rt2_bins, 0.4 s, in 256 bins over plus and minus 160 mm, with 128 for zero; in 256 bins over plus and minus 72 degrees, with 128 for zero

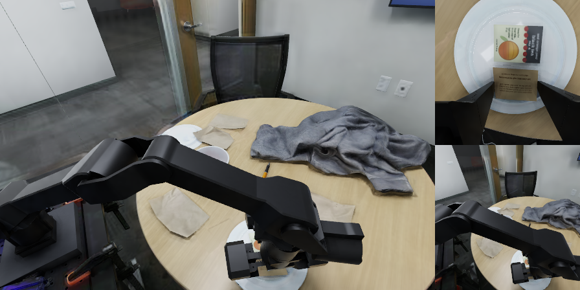R 405 -284 30, 7 16 -98, 92 -40 0, 57. Camera 239 -421 531, 35 69 -63, 86 -51 -8

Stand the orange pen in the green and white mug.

0 127 128 127 128 128 128 42
